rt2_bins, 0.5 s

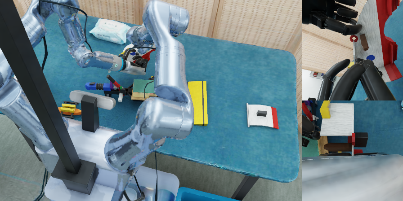R 536 -27 209, -4 26 -96, 99 16 1, 2, tips -3 101 102, -23 105 134, -25 80 84, -39 82 69, -57 80 62. L 469 7 210, 92 38 -10, 7 -42 -90, 10, tips 22 96 107, 54 106 135, 46 80 85, 53 84 62, 67 80 48. Camera -353 -277 1058, 57 15 -80, 27 -96 1

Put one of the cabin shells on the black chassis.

0 128 128 128 128 128 128 255 128 128 128 128 128 128 128 128 128 128 128 128 128 128 128 124 126 130 127 129 128 215 128 128 128 128 128 128 128 128 128 128 128 128 128 128 128
